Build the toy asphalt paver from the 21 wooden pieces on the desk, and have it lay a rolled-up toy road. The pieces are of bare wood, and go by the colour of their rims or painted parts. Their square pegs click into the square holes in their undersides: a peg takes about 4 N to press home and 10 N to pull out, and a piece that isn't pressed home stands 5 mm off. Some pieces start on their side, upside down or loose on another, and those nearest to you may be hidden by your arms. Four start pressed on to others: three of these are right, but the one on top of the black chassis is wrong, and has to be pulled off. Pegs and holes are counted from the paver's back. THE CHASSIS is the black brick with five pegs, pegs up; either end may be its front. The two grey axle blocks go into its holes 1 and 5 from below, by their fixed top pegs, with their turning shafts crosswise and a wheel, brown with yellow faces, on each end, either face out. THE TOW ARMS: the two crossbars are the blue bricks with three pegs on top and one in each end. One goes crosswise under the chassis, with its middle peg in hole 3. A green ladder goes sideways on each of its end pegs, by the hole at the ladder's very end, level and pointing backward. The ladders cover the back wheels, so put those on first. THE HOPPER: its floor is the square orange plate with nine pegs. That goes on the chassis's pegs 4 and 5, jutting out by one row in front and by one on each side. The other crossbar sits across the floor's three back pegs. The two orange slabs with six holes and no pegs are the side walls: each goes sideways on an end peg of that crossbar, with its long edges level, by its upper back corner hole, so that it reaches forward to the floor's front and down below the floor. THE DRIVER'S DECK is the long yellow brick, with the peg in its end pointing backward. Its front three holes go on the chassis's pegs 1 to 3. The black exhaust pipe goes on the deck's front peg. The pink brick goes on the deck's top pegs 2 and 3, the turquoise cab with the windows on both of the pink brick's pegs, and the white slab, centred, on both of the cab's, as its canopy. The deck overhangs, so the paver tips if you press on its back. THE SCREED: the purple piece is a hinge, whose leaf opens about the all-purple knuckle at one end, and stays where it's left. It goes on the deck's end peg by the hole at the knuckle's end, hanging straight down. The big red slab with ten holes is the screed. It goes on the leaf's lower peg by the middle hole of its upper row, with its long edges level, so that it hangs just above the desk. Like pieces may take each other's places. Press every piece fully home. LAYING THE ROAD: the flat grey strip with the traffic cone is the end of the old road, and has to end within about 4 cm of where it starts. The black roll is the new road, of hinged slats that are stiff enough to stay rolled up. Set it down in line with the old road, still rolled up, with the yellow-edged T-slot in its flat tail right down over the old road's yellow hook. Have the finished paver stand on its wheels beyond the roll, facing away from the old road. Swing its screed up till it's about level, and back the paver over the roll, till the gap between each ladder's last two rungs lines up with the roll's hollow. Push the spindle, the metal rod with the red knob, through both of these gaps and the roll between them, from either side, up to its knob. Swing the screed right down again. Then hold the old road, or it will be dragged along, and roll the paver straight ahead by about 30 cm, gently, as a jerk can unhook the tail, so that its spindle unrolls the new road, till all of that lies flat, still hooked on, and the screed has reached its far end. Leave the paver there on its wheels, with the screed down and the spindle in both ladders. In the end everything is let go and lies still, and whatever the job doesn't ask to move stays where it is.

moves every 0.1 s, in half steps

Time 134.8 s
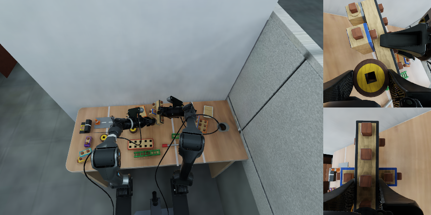C556 R498725395432564535570571507031 L484724380570556544570434473051

L489488497
L492488498
L495488498
L497488499
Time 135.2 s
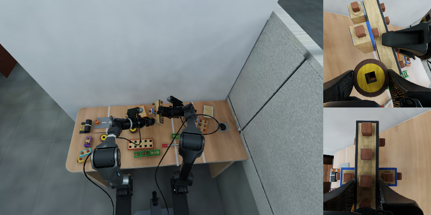C556 R498725395431564535570572506031 L483724380570556544570434473051

L497488499
L497488499
L497488499
L498490501
L497494504
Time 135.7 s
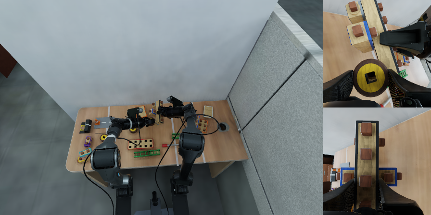C556 R498725395431563535569572506031 L483723379571556543569434472051

L497496504
L497496504
L499496503
L499496503
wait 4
L501500502
L502502504499500503490
hold
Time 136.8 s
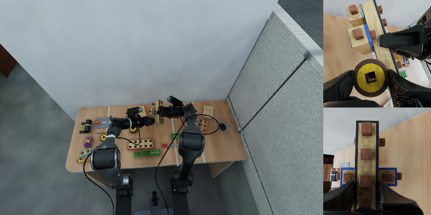C556 R497725395431563535569572507031 L483722380570556544570434472051

hold
L504508500
L507510501
L507512501
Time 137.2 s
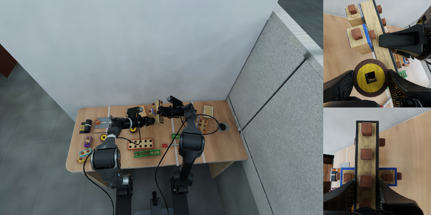C556 R497725395431563535569572507031 L483722379570556543570434472051

L507514501
L505514502
L503514501
L502514499
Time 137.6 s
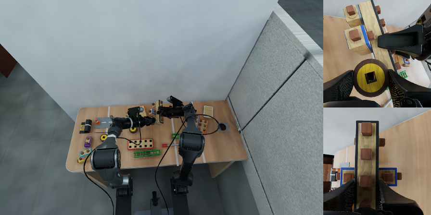C556 R497725395431563535569572507031 L484722380570556544570435471051

L502514499
L502514499
L502514499
L502512499
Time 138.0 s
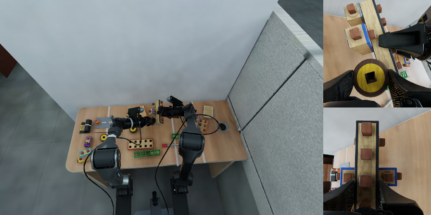C556 R498725395431564535570572507031 L484723380570556544570435472051

L500508500
L501506497
L501504497
hold
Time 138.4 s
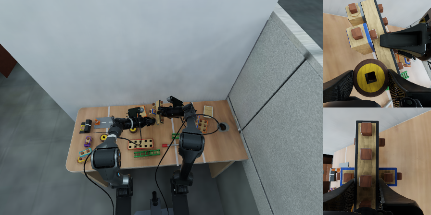C556 R498725395432564535570571507031 L484723380570556544570435472051

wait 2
L492494498
L485486497
L481490481
L481494465
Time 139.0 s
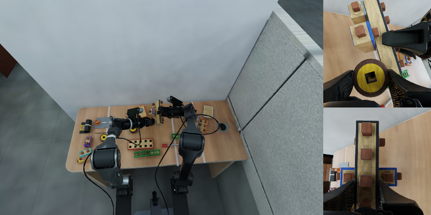C556 R498725395432564535570571507031 L482724378569557544571434474051

L487492468
L492496468
L493496470
L493496470502502499490
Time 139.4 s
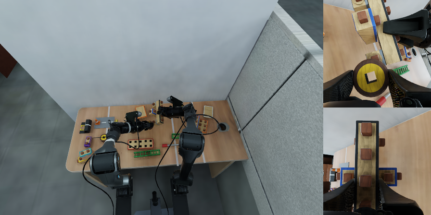C556 R498725395431564535570571507031 L481725373569558543571434474051

L493494474
L496492480
L497492481
L497492481
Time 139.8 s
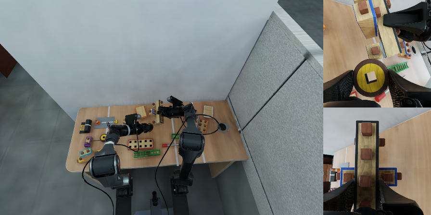C556 R498725395431564535570571507031 L480726370569558543571434474051

L495492482
L496492484
L496490489
L499488494
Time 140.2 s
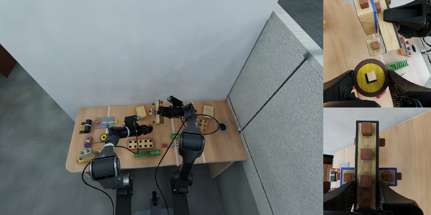C556 R498725395431564535570571507031 L480726368570558543571434474051

L498488496
L499488498
L499488498
L499488498
L499490498
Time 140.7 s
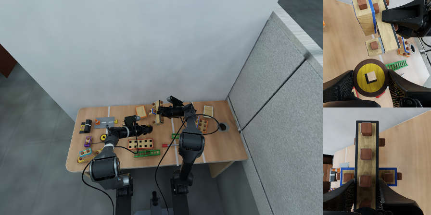C556 R498725395431564535570571507031 L480725367570557543570434474051

L500494500
L500496500
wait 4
L501496515
L505492529
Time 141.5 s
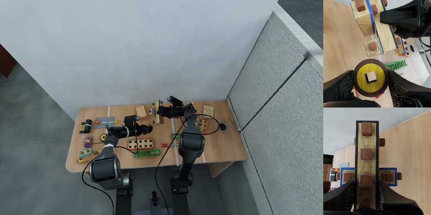C556 R498725395431564535570571507031 L480724368570557543570434472051

L509490541498498501490
L510494543
L508498539495498503490
L505502534495496503490
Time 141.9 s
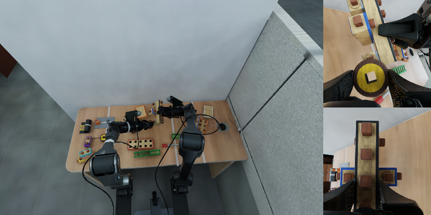C556 R498725395431564535570571507031 L481722374570557543570434472051

L505502529
L504504525
L505506522
L507510521
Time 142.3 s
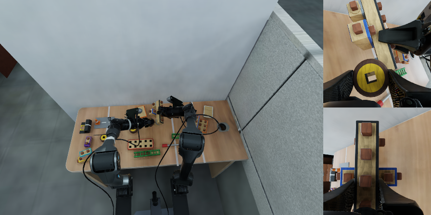C556 R498725395431564535570571507031 L482722377570557543570434473051

L510512522
L508512519
L504508516
L500504513
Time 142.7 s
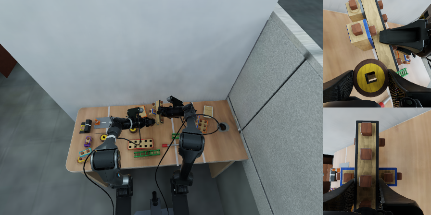C556 R498725395431564535570571507031 L483723378570558542571435473051

L500502512
L501504511
L501504511
L500504509
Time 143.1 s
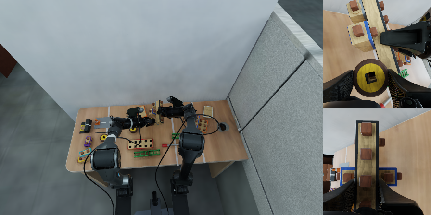C556 R498725395431564535570571507031 L483723379569558542571435474051

L498502505
L499500503
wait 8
L504502500
L506504499
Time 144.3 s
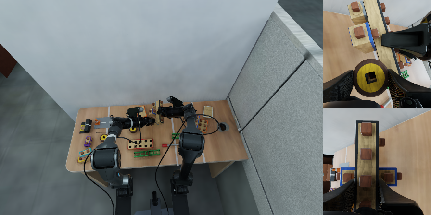C556 R498725395431564535570571507031 L483723380569558543571434475051

L507506501
L507508501
L504508500
L503506496
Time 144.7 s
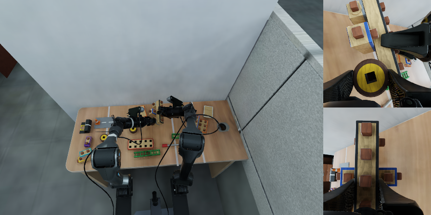C556 R498725395431564535570571507031 L484724380569558543571434475051

L501506497
L501504497
L500504496
L500504496
L500504496
L501504497
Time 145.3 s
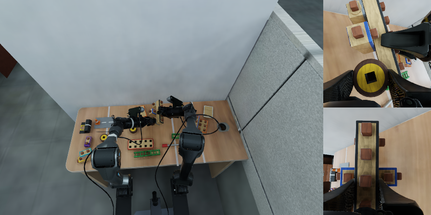C556 R498725395431564535570571507031 L484724380569558543571434475051

L501504497
L501502497
L499502498
hold
R487488498498500505490 L509514491498504501490
R477474495498498513490 L518526483496508500490
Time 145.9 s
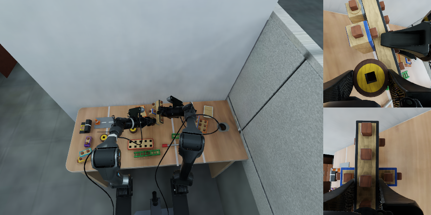C556 R498725395431564535570571507031 L485724380569558543571435474051

R468462495498498517490 L522530477492510502490
R459450492497498524490 L525534471489512501490
R460454494498498522490 L521530472489510501490
R462454493498498522490 L520530473489510501490
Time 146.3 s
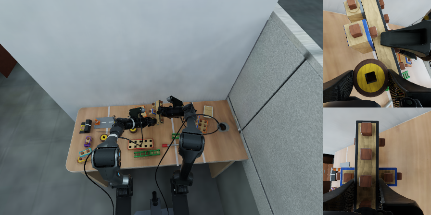C556 R498725395431563535569572508031 L485725380569558544571435474051

R462456493496498522490 L519530472489510501490
R462456493496498522490 L519530472488510500490
R462456493495498521490 L519530472489512501490
R472468495497500515490 L515524478491510500490
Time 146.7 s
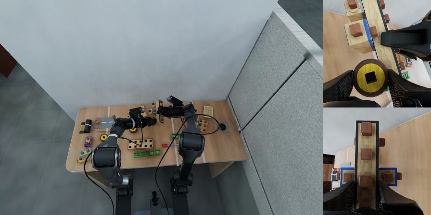C556 R497724395430563535569572507031 L485725380569558544571435474051

R481478494496500509490 L513520482493508499490
R486484496497500506490 L510518485494506501490
R491488496498500505490 L508516486494506501490
R494492497497500504490 L508514489496504500490
R496496497498500501490 L504512491
R501500497499500498490 L503510494498504501490
R504504498 L503508496498502501490
R506508499500500496490 L501506497
R506506499 L501506497
R506506499 L501506497
R506506499 L501506497
R506506499 L501506497
R506506499 L501506497
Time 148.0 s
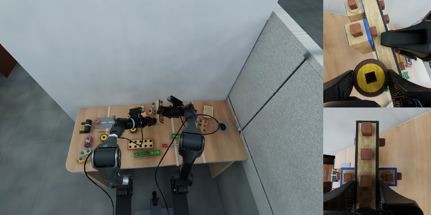C556 R498724395431563535569572507031 L485725380569557544571435474051

R504506500 L501506497
R504504500 L501506497
R504504500 L501504497
R503502501
